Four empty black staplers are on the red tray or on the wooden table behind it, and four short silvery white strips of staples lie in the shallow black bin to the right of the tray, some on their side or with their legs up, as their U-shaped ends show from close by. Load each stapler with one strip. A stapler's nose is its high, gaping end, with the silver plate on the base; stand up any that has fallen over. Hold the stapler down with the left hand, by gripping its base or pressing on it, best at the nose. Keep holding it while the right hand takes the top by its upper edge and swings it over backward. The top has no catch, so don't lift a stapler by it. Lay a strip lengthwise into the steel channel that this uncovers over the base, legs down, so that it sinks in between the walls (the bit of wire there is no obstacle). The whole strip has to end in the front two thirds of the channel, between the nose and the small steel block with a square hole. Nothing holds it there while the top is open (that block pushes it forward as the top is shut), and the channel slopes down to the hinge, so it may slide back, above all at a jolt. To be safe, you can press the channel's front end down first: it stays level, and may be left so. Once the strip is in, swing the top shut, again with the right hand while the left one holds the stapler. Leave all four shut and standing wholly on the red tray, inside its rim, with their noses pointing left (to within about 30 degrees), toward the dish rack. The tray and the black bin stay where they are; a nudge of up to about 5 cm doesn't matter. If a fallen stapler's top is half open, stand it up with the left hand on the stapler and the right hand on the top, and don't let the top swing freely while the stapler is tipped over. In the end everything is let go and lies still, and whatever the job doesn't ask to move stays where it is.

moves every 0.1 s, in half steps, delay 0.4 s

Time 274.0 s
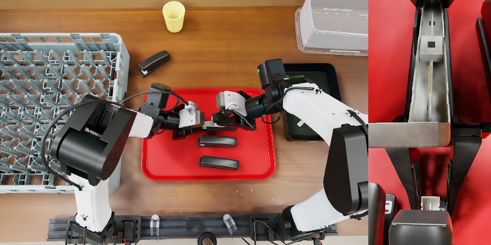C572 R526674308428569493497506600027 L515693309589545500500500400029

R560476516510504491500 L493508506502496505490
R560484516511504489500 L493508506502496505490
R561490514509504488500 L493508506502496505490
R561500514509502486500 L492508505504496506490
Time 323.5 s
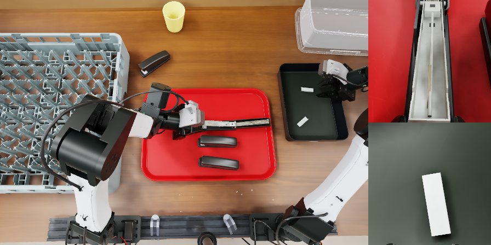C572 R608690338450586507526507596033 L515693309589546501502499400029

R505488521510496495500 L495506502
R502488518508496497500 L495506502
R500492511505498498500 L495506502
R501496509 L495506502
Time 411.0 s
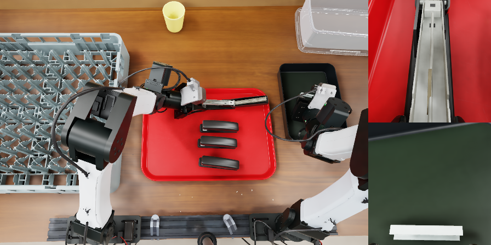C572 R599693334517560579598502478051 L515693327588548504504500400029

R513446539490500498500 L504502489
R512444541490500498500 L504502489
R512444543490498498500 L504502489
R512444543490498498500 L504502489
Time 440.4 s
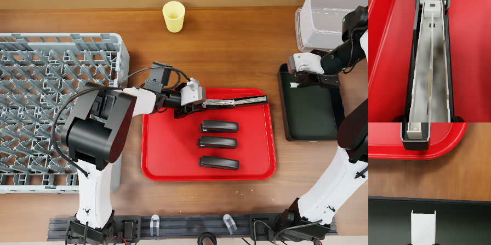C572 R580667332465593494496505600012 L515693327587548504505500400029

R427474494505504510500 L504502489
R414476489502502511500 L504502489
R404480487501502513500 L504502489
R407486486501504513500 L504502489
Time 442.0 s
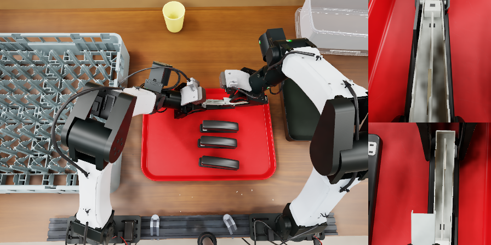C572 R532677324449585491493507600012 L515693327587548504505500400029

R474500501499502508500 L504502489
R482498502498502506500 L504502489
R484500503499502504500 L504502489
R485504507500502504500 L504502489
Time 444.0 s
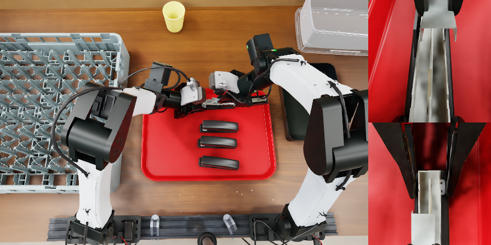C572 R525681326444583495497503600012 L515693327587548504505500400029

L504502489
R494504500502498501500 L504502489
R490508498502496501500 L504502489
R489508496 L504502489
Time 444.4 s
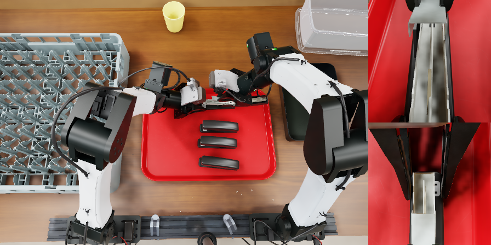C572 R525681327444582496497503600012 L515693327587548504505500400029

R493510497 L504502489
R496508499 L504502489
R500510500 L504502489
R501512498 L504502489
R499514497 L504502491
R500514496 L504502491
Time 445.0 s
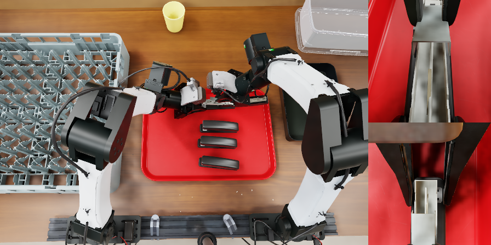C572 R523682327444582495495502600012 L515693327587548504505500400029

R500514494 L504502491
R501516492 L504502491
R502516490 L504502491
R502516488 L504502491
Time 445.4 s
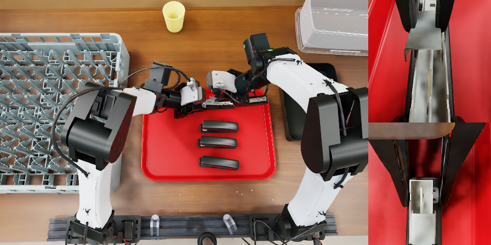C572 R523682328443582496495502600012 L515693327587548504505500400029

R502514488 L504502491
R502514488 L504502491
R502512488 L501502492
R502512488 L501502492
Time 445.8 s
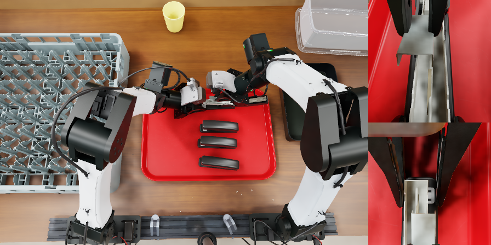C572 R523683328443582497495501600012 L515693327587548504505500400029

R502512488 L500502494
R502508490 L500502494
R500504494 L500502494
L502502494
L502502494
L502502494
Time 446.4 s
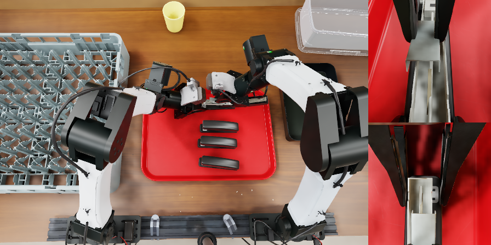C572 R523684327443582495495502600012 L515693327588548504505500400029

L500502494
L500502494
R500500500501500498514 L502502494
R500498500501500498512 L502502494
R500498500500500500506 L502502494
L500502494
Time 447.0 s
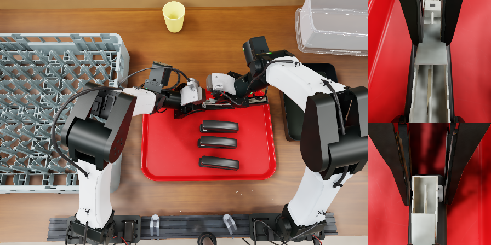C572 R523685327444582495495503600012 L515693327588548504505500400029

L500502494
L500502494
R506476502 L500502494
R510454502 L500502494
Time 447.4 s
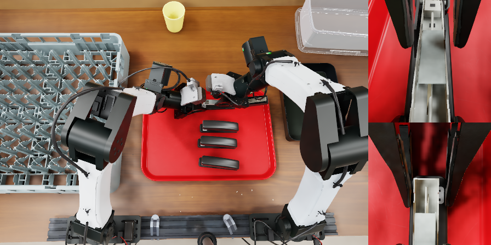C572 R523685327444582495495503600023 L515693327588548504505500400029

R537452510504502501536 L502502494
R561450525512502502536 L502502494
R568454530516502504517 L502502494
R575464533518502505500 L500502494
R577474529516500504500 L500502494
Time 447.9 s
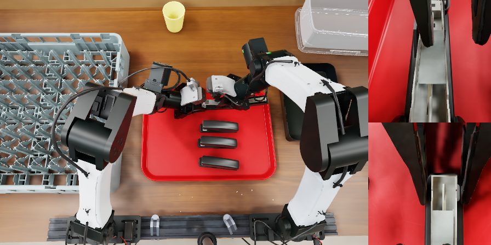C572 R525684323445583490495509599050 L515693327588548504505500400029

R578480525516498504500 L500502494
R583488525514498503500 L502502494
R581496522514498503500 L502502494
R564498522511498504500 L500502494
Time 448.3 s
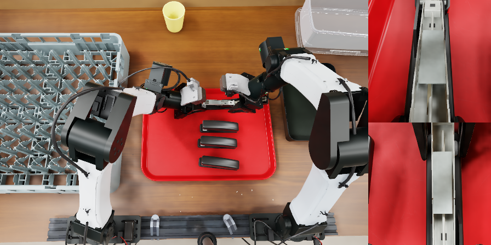C572 R536683325444582492497508600059 L515693327588548504505500400029

R559506518507498503500 L500502494
R554506516506498502500 L500502494
R547504516 L502502494
R531510514504498501500 L502502494
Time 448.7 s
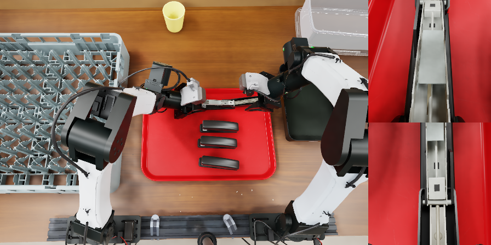C572 R549683326443582496498504600059 L515693327588548504505500400029

R517516511 L502502494
R511522506500500500500 L500502494
R512514509 L500502494
R512514507 L500502494
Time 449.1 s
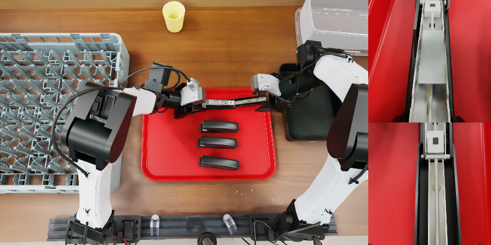C572 R555686326442581495497504600059 L515693327588548504505500400029

R512518507 L500502494
R513522505 L500502494
R512520502 L502502494
R512518502500502500500 L502502494
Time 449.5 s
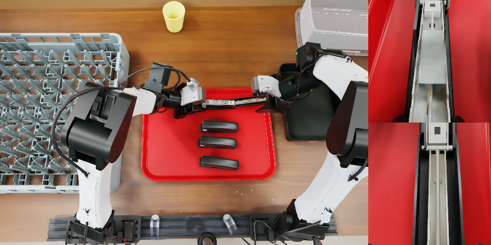C572 R555687326442581494496504600059 L515693327588548504505500400029

R511520504502502501500 L502502494
R512518502 L500502494
R511514498 L500502494
R511508498 L500502494
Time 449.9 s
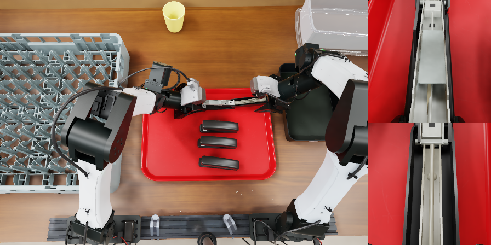C572 R555689327442581495496503600059 L515693327588548504505500400029

R511508498 L500502494
R511508498 L502502494
R511508500 L502502494
R509506499 L500502494
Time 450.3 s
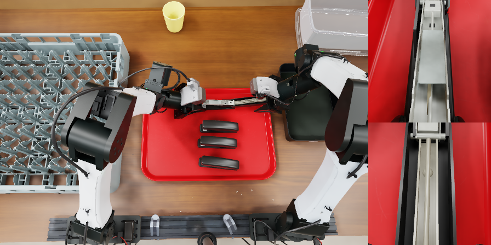C572 R555691328442581496495502600059 L515693327588548504505500400029

R503504499 L500502494
L502502494
L502502494
L500502494
L500502494
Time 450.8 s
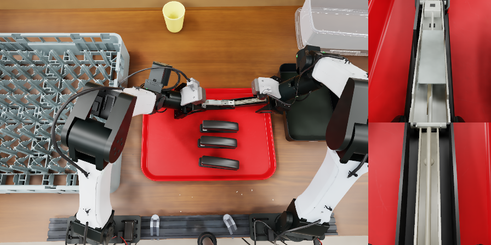C572 R557692327442581496496502600059 L515693327588548504505500400029

L500502494
R500498500500500500465 L500502494
R500498500500500500465 L502502494
R500498500500500500483 L502502494
R500498500 L501502496
L500502496
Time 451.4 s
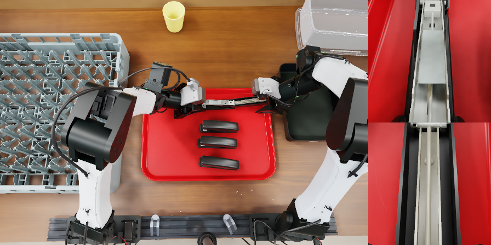C572 R556692327442581496496502600040 L515693327588548504505500400029

L501502496
R500500500500500500507 L501502496
L501502496
L501502496
L501502496
L501502496
L500502496
hold
hold
L501502496
L500502496
L499502497
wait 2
R502482501500500500509
R500464500
R497448503
R494434511
R488422515507500498500 L500502506
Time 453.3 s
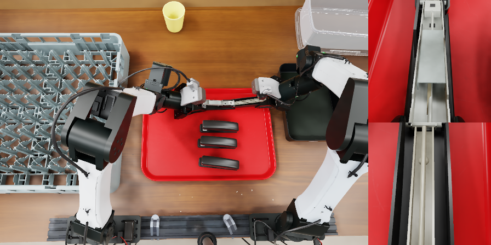C572 R557691327441581496496503600027 L515693326588548503504499400029

R481414516511500498500 L500502506
R473414520513500501500 L499502508
R464414521514500503500 L499502508
R456418520514500508500 L499502508
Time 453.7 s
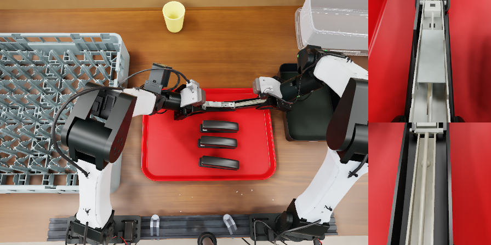C572 R556688325441580492497508600027 L515693325589546502502499400029

R446418518515500512500 L499502508
R435418518516500515500 L499502508
R427420517514500518500 L499502508
R421426517512500519500 L499502508
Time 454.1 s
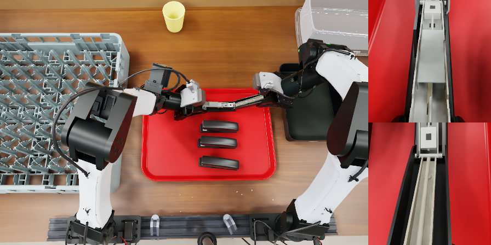C572 R554682325441581492498508600028 L515693325589546502502499400029

R418434514511500521500 L499502508
R418442514509500522500 L497502507
R415450509507500522500 L497502507
R417458509507500522500 L499502508
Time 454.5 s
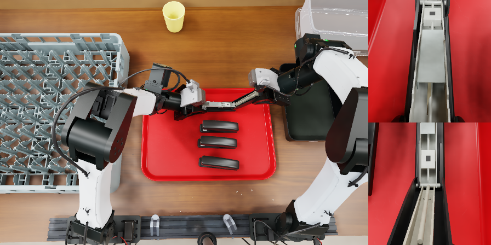C572 R548676326439579493498506600027 L515693325589546502503498400029

R421464506507502520500 L500502506
R428474505506504519500 L500502506
R432480504504504519500 L497502507506500502490
R438486504504504517500 L497502507506500502490
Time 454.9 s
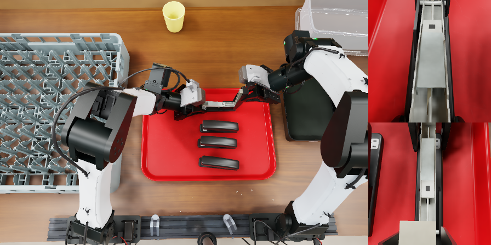C572 R538674326434575493496506600027 L515693325589546502504497400029

R441490503503504516500 L498502506506500502490
R445496503503504516500 L500502506506502502490
R447500504502502518500 L500502506506502502490
R452508503500502517500 L500502506508502501490
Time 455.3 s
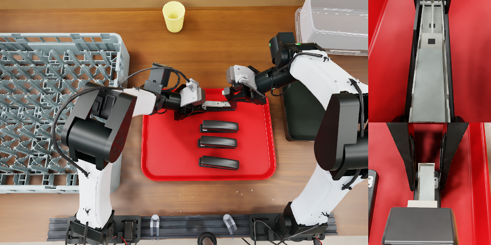C572 R528676326429570494496504600027 L515693325588547502504496400029

R452514503499502515500 L500500506508502501490
R463508503498502512500 L500502504506502502490
R470510501499502508500 L500502504
R473510503499500508500 L500500504
